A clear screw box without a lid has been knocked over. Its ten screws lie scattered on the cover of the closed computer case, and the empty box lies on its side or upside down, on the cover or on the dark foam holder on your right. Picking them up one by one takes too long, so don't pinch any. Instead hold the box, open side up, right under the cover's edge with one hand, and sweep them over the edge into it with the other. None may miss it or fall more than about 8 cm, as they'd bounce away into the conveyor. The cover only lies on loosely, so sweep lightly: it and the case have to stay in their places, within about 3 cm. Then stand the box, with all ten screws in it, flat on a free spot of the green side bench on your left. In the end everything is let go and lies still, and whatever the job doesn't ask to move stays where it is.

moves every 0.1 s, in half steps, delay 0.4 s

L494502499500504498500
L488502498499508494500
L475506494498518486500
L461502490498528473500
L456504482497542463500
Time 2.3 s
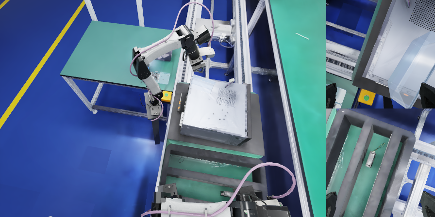C562 R581681239548587509517501401090 L550686415545589508515501401090

L460504472498552455500
L477516462499560453500
L492524454497566451500
L507526450499566451500
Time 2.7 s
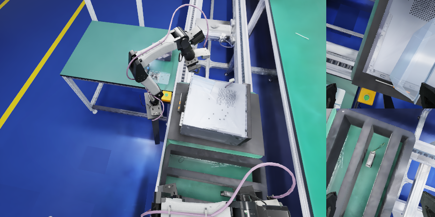C562 R581681239548587509517501401090 L544689416549587504511499401090

L513522451499562451500
L516506458502550456500
L515494468503538462500
L513484478504526472500
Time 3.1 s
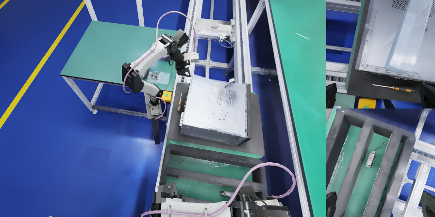C562 R581681239548587509517501401090 L536695413563577490490495401090

L510484483501516480500
L506486487500512486500
L504488488498508488500
L504490488497506490500
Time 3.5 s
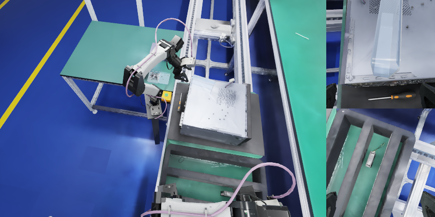C562 R581681239548587509517501401090 L537700409570567475469497405090

L504492488495504491500
L503492490497504493500
L501494494
L501496496
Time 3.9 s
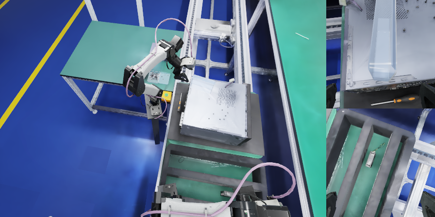C562 R581681239548587509517501401090 L538699408572565474466500406090

hold
hold
hold
hold
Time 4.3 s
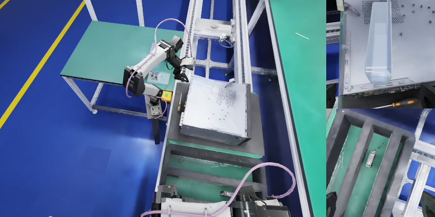C562 R581681239548587509517501401090 L538698407573562471464500407090

L502506498498500500500
L507510497496500497500
L517522492493502493486
L530530490491504489486
L540534486488504484481
L548534487489504480488
L550522491492502483487
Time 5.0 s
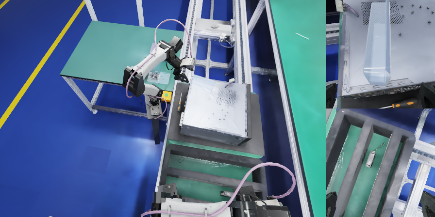C562 R581681239548587509517501401090 L538699407574561471464499407087

L549512495498500486493
L538498503500496488467
L525494508501494492471
L515494508501494496485
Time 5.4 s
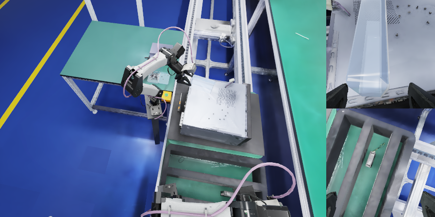C562 R581681239548587509517501401090 L542707403575555464460495408063

L509494505
L509494505
L509494505
L507496505503498496468
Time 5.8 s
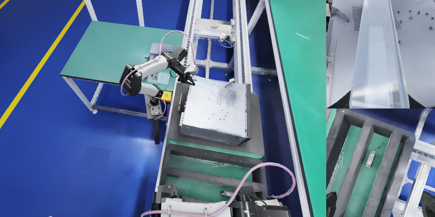C562 R581681239548587509517501401090 L547709402578551463460495409032

L505496505503500496468
L503496505502500498469
L502496502
L501496504
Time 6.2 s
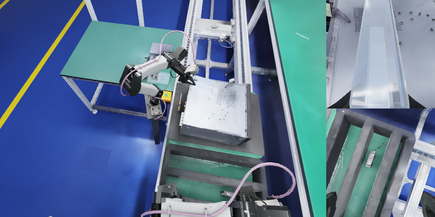C562 R581681239548587509517501401090 L547709402578551464461495408032

L502496502
L502496502
R499500508504502501500 L504472499
R499500518510504501500 L505450495
R496502544524508501500 L512434471512504490490
R494504568536512503500 L519426448521510481490
R490504598554520506500 L530436413535516467490
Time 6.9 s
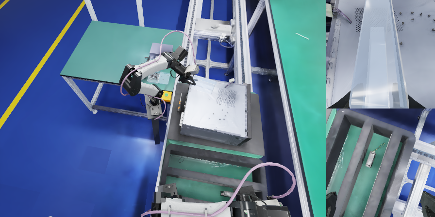C562 R581681239548587509517501401090 L548709403578551464461495408031

R489500618566528503500 L545440399547516454490
R489494632576532503500 L557450395552514445490
R489490638580536503500 L566454404553508443490
R491486638582538504500 L576450418553500437490
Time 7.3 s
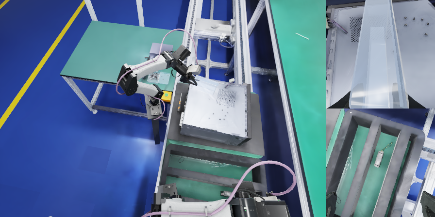C562 R580683247545587518513514402090 L550701394577552463454506412031

R490482640584540504500 L584440421554498429490
R489478638584542504500 L584438419551496426490
R489472636587542502500 L584432417549498422490
R492466630585544502500 L581428410543500421490
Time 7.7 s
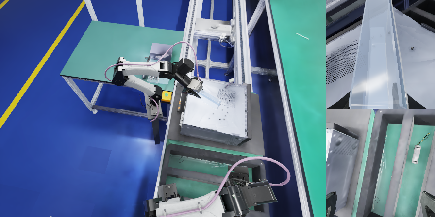C562 R576686268545580540499546411090 L554701370577548457438537430031

R497462623583546500500 L578426406539502421490
R505456606575544498500 L569422411533502426490
R512454587569542498500 L564416418526502429490
R522450558557538494500 L554404443515500437490
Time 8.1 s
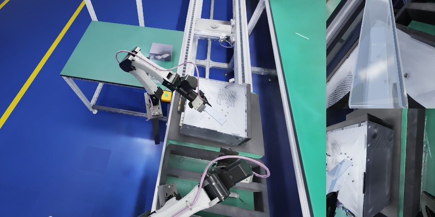C562 R568690290546565561484573434090 L563704351581542459442568455031

R523452538546532492500 L546394460504496444490
R524456519531524492500 L535390481493494452490
R521462507521518493500 L529394492487492462490
R518474503513512494500 L525404497484490469490
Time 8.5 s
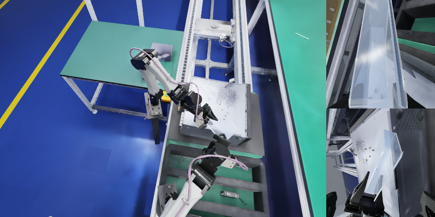C562 R564691305552551569475586456090 L568709337583537459451584477031

R512482502509508495500 L520412499484490473490
R510484501507506495500 L518418501483492475490
R508486501507504495500 L518422501483492477490
R506490503505502495500 L516428500483494479490
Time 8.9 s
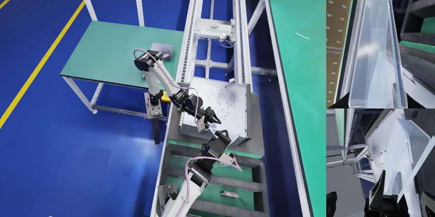C562 R565688308559541569472591470090 L571705334586530459461591484031

R504494503 L512442500484494482490
L506462501490496486490
L502480502495498493490
L498492500
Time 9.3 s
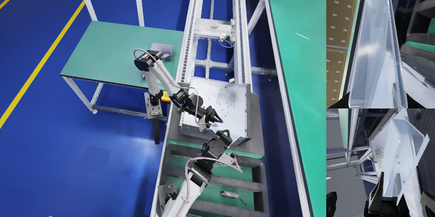C562 R566686308561538569473592473090 L573700334588524460466592481031

hold
hold
hold
hold
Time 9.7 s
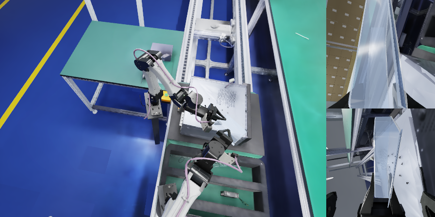C562 R567685308562537569473593474090 L574696334590517461472593476031

hold
R505506505
R511510508
R527520522502500500490
R540526532504500501490
R549528541504500499487 L500504500
R553524542508500499491 L500504500
R547510539509498495487 L500504500
R539502536509498495491 L500504500
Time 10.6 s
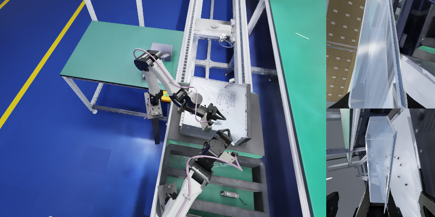C562 R568688311562538569473592473083 L574695334590517461472593476031

R529492526509498495493
R522486519509498495500
R514480512507498495460
R511478508507500497460
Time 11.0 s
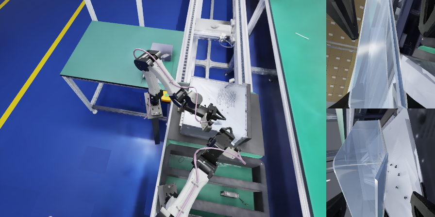C562 R576696317561539568471592473064 L574695334590517461472593476031

R508486503504500499460
R506494501500498500471 L502494500
R506494501500498500471 L502494500
R506494501500498500471 L502494500
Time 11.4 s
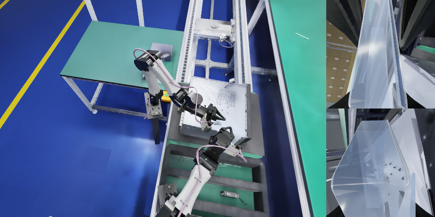C562 R578696320562536570473593476036 L574696333590519460471593477031

R506494501 L502494500498500498526
R506494501 L500494498498500498526
R504496499 L500496498498500498522
R502486502 L498510500
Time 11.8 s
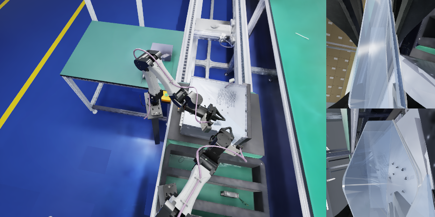C562 R578695320562535570473593477030 L574696333590519460470593477031

R502488502 L500512502
R502490502 L500514502
R503490494499500496490 L493514503
R504488488497498493490 L487512506
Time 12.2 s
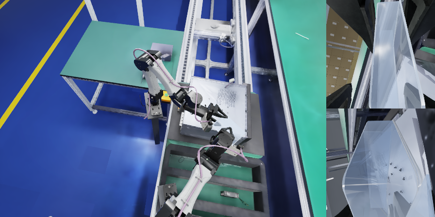C562 R578696320561537570472593476030 L574694333591515461473593475056

R508486471494496487490 L469508520503500505520
R511486453488494482490 L451506533503500507520
R515490437478490469490 L440516550498496514522
R516502430468484457490 L447534563495490522512
R513524435454470439490 L469558574483482538508
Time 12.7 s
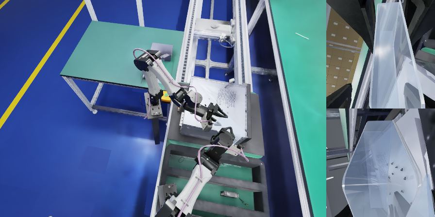C562 R579695320560537571473593475030 L574692334591514460474593474061

R507520452448454422490 L489598577478478557500
R500504470447442406490 L505628579472476573500
R503486478449434392490 L505632577465476578500
R504474486452432382490 L501624577459476579500
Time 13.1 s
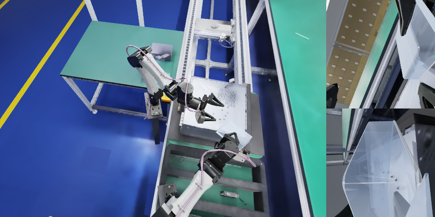C562 R583695310562537569487592463030 L565680339591503458480591464087

R503470490453432376490 L498610572453478578500
R501476496453432372490 L496598570449478576500
R498484498451434372490 L492596568447478575500
R498494500452436370490 L489600567445480577500
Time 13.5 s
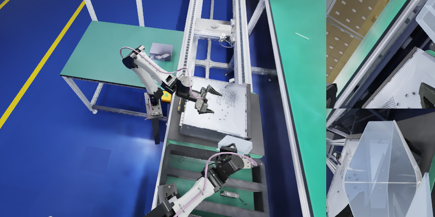C562 R586705301557541571526573436030 L566683353594513469471576442089

R493500503452438370490 L485600565445480577500
R491502509454440368490 L482598556447484575500
R488502512456442367490 L480596544448486571500
R486502514458446365490 L478596525459492563500
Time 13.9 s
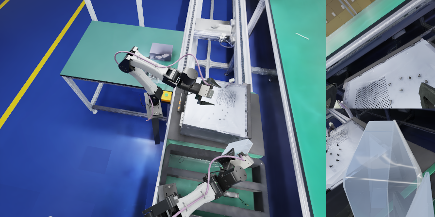C562 R588708297553534577572529437030 L568686366594526476466549419089

R486504514459448363490 L476594513468496556500
R484504516461452361490 L476584501479500548500
R483504518463454361490 L478574497488502539500
R483502520466456366490 L478570495493502533500
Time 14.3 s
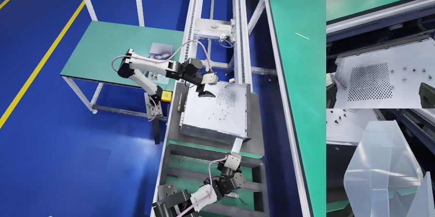C562 R588716296548530583587471460030 L569688377590537478470519407089

R481498520468458368490 L480568497496502532500
R482486516477466388490 L480568499498500532500
R480478511485472409490 L482568501498500530500
R481470507495480439490 L482560501498498528500
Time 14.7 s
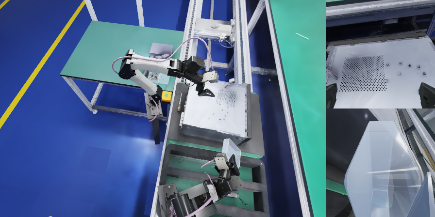C562 R587725298543526587562422492030 L569690378587543475469507405089

R481468505502486460490 L484548502499500522500
R481472503503490476490 L486536502500500516500
R482478501506492487490 L490526501501500510500
R482484501505494491490 L494516501
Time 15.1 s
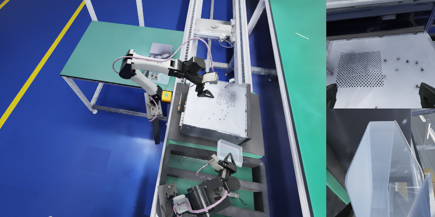C562 R586729300539519590517402513030 L568694378584548474468503405089

R482484501507494493490 L498512500
R486486500505496495490 L498508500
R492490501 L500506500
R496492499
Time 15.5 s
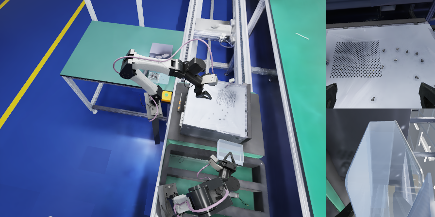C562 R585728301539516591509401514030 L566698378581553473468501405089

R498494500
hold
hold
hold
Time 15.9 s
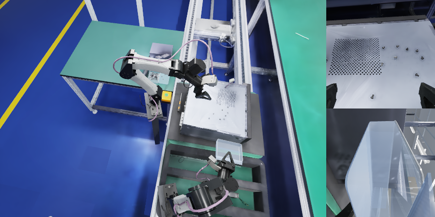C562 R584726301537514592505401513030 L566699378580554474468500405089

hold
R503498505 L499500492500508498495
R503498508 L496502483500518498495
R505498519498502498490 L487510462497542495482
